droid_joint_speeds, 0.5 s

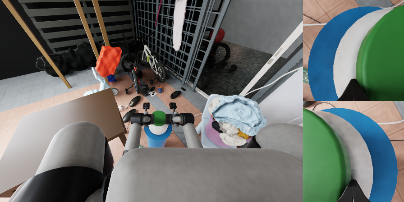R joints 23 1 -13 -119 2 65 1, 480 -62 622, 54 23 -81, 14 -97 -19, 0. L joints 23 3 -12 -120 5 65 2, 478 72 622, 54 -24 -81, -13 -97 20, 0. Torso joints 525. Base. Camera 62 59 1254, 69 0 -73, 1 -100 0

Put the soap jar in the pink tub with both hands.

[0.01, 0.01, 0.01, 0.03, 0.01, -0.01, 0.02, 1.00, 0.02, 0.01, 0.01, 0.02, -0.01, -0.01, 0.00, 1.00, 0.054, 0.000, 0.000, 0.000]
